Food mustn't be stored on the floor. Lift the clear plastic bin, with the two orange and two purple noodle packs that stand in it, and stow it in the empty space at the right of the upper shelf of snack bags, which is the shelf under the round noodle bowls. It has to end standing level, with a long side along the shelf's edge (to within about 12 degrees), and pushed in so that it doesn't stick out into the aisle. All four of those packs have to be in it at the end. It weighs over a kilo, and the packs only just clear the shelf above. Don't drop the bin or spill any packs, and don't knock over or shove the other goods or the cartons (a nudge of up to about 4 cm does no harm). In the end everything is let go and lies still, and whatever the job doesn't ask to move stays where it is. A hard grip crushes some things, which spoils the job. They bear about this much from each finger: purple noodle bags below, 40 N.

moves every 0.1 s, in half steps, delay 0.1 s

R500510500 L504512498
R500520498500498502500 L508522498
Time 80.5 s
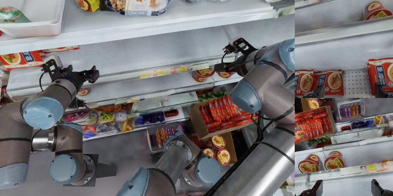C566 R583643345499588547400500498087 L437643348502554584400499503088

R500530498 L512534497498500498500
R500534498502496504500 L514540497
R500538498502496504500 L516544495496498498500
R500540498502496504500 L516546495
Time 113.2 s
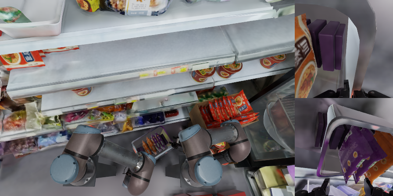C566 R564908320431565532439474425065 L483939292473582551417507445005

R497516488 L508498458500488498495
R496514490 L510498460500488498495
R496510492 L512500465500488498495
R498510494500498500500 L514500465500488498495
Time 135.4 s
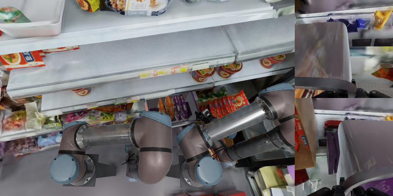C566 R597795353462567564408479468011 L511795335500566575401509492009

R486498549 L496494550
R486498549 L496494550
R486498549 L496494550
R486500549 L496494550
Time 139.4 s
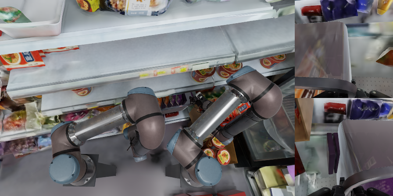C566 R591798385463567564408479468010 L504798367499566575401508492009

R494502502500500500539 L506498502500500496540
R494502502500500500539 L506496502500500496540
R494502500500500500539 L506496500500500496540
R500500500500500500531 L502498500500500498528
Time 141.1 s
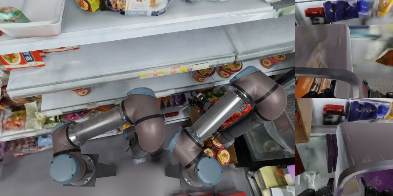C566 R591795381462567564408478469049 L505794363500567575401510491050

R510472460 L506474460
R510474460502502502500 L508476460
R508480456502502502492 L510482458498498500492
R506486454502502504492 L512488457498498500492
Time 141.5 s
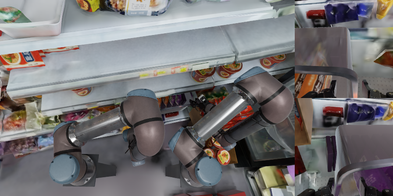C566 R592791376462567564408477469049 L506791359500567574401510491050

R506490454500502504492 L514492455496498500492
R504494454 L516496455
R504500454500502504488 L518504457496498500490
R502508456500502504490 L520512457496496498491
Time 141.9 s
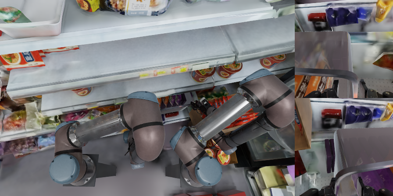C566 R593790370461566564408476470041 L508790353499568573401510490042

R500512456502502504490 L520516459496496498491
R496524462502502504478 L520526465
R492530466502502504485 L519532471496496498487
R491536472500502504488 L521538475496496500488
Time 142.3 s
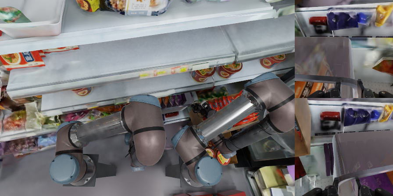C566 R593791365461565565408474470031 L510791349499569572401510488033

R489538473500502504488 L519542479494496500488
R489540481500502504481 L517544487494496500490
R489542487500502504484 L516546493494496500483
R488544493502502504484 L514550499494496500484
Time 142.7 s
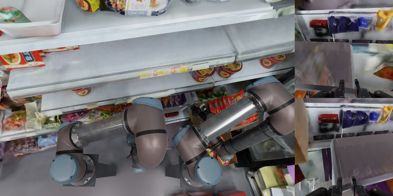C566 R591796362460565565408472471019 L512796346498571571401510486020

R490546500502504506484 L514550501494496500484
R490548502502504506494 L512552505494496500490
R490548502500504506500 L510552504494496500500
R488546505500504506500 L510550508494496500500
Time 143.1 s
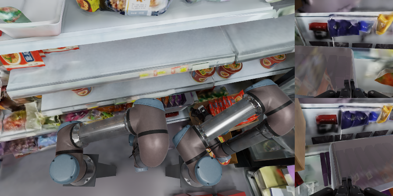C566 R590801361459564566409471472003 L514801346497572569402510485004

R488546509 L507550514494496498500
R485544513500502506490 L507548516494496498500
R485544515 L507548520494496498490
R485540521502502506496 L507544524494496498496
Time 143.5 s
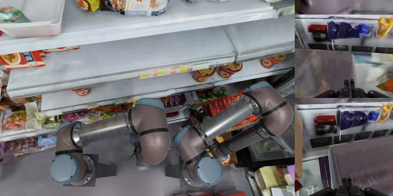C566 R588807362459563566409468473003 L515807347496574567402510483004

R485538525 L505540528494496500496
R487530529 L502532532
R488522531502502504500 L500526532
R490516532 L496520534
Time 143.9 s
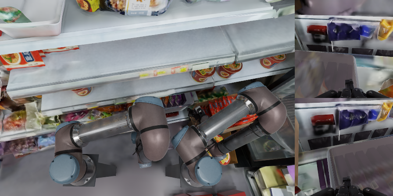C566 R586811365458562566410466474000 L515811351495576565402511481000

R490510534 L494514532
R490506538 L494510538
R490502542 L492506542
R490502546 L492504546
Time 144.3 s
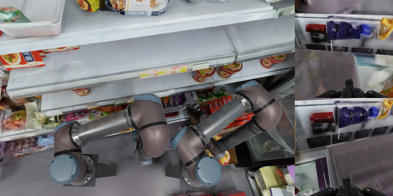C566 R585813369458561567410465474000 L515813355495576565402510480000

R490500548 L490504548
R492500550 L490504548
R492500550 L490504550
R494498550 L490504550
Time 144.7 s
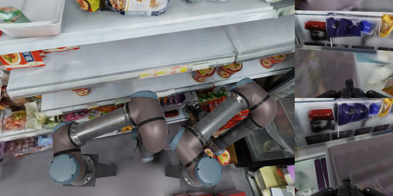C566 R584813374457561567410465474000 L514813360495576565402510480000

R493498552 L490502550
R493498552 L490502550502500500500
R493498552 L490502548
R494496550 L490502546504498500500
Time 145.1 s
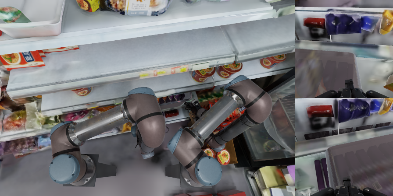C566 R583813380457561567410465474000 L513813366495576565402510480000

R494496546 L492504544
R494496540 L492502540
R496496538 L492502536504500500500
R496498534 L492502534
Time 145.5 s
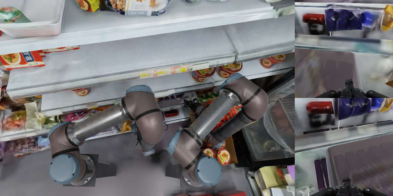C566 R582813385457561567410465474000 L512813371494575566403510480000

R496498532 L493502530506500500500
R497498530 L493502528
R499496528 L495502526
R499496526 L495502524
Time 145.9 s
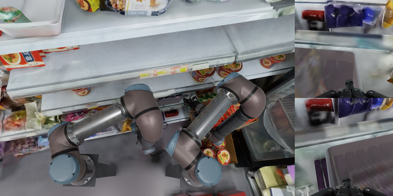C566 R581813388457561567410465474000 L511813374494574567403510480000

R499496524 L495502522
R499498520 L495504520504500500500
R499498518 L495504518
R499498518 L495504516
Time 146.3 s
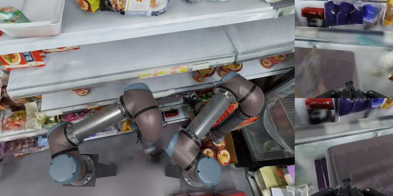C566 R580813391457561567410465474000 L510813377494573568403511480000

R499498516 L497502514
R499498514 L497502514
R499496514 L497502512
R501496512 L497502512
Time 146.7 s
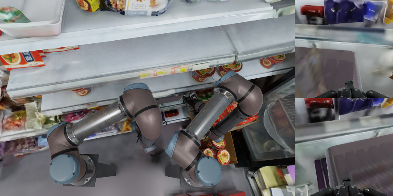C566 R580813392457561567410465474000 L510813379494573568403511481000

R501496512 L498502510502498502500
R501498512 L498502510
R501498512 L498502510
R499498512 L496504510
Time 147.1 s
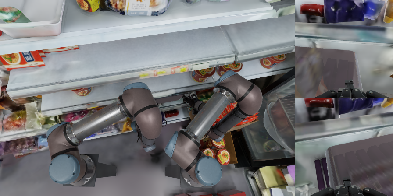C566 R580813394457561567410465474000 L510813380494572569403510480000

R499498512 L496504510
R500498510 L496504510
R500498510 L496504510
R500498510 L496504510
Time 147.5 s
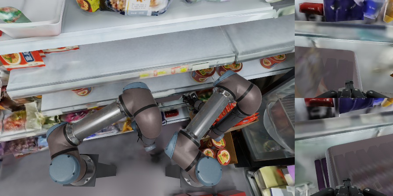C566 R580813395457561567410465474000 L510813381493572569403510480000

R502498510 L498504508502500500500
R502498508 L498504506
R502498506 L500502504
R502498504
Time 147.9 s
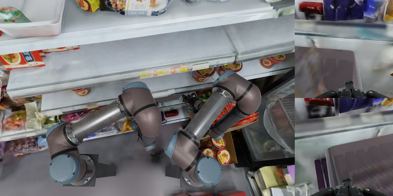C566 R579813395457561567410465474000 L510813382493572569403510480000

R502496504
R502496504
R502498502
hold
hold
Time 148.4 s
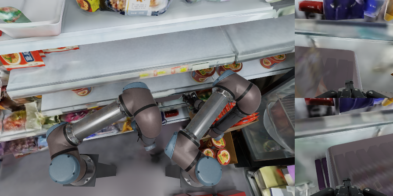C566 R580813396458561567410465474000 L510813382493572570403510480000

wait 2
R503500488500500500534 L501500488498500500535
R505500476500500500534 L503500476496502500535
R506500464500500500534 L506500464494502500535
R506500456498500500534 L510500454492502498534
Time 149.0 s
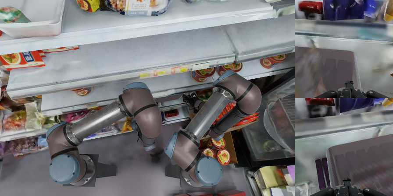C566 R580813395458561567410466474005 L509813381493572569403510480009

R508500452498500500523 L512498451492502498519
R508500450498500500509 L512498449492500498500
R508500450 L512498449492500498500
R508496450500500500540 L512494451494500498540
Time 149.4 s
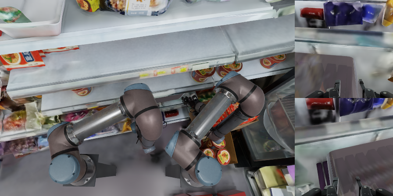C566 R581813390458561567410466474034 L510814376494574567403510480036

R508494452500500500540 L512492453494500498540
R506492454500500500540 L512490455496500500540
R506492456500500500540 L512490457496500500540
R506492462500500500531 L510490462498500500526
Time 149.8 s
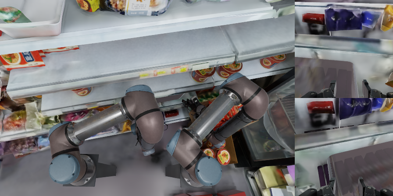C566 R582812384458561567410466474052 L512813370494576565403510480059

R506484466500500500528 L510484464498502500522
R506478468500500500514 L508476466498502500512
R506472468500500502513 L508468466498500500512
R506466468500500502512 L508464466500500500511
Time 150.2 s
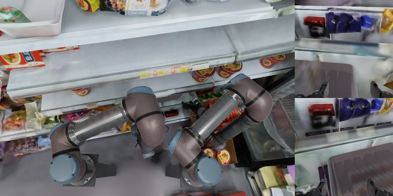C566 R583811380458561567409466474079 L513812366495576565403510480082

R504464468 L508462466
R503466472 L507464472
R503470476 L507466476
R501478482 L505474484
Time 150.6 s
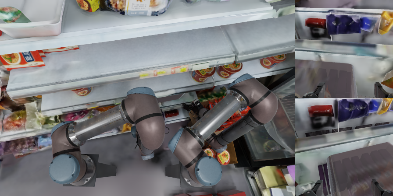C566 R584807377458561567410466474087 L513808362495576565403510480088

R501486488 L505482488
R498492492 L502488494
R498496496 L502494496
L502496498
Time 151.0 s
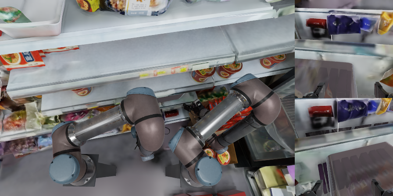C566 R584805375458561567410466474087 L514805361494576565403510480088

L502496498
hold
hold
hold
hold
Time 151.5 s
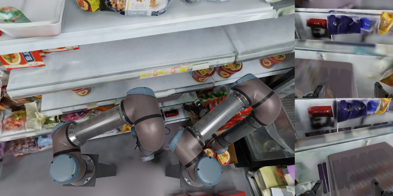C566 R584804375458561567410465474087 L514805360495576565403510480088

hold
hold
hold
hold
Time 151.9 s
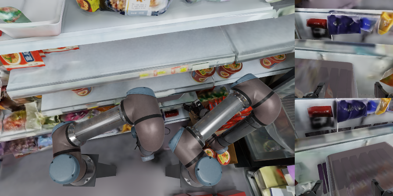C566 R584804375457561567410465474087 L514805360495576565403510480088

hold
hold
hold
hold
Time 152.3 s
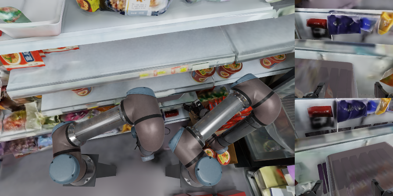C566 R584804375457561567410465474087 L514805360495576565403510480088

hold
hold
hold
hold
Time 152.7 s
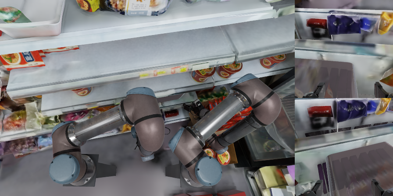C566 R584804375457561567410465474087 L514805360495576565403510480088

done
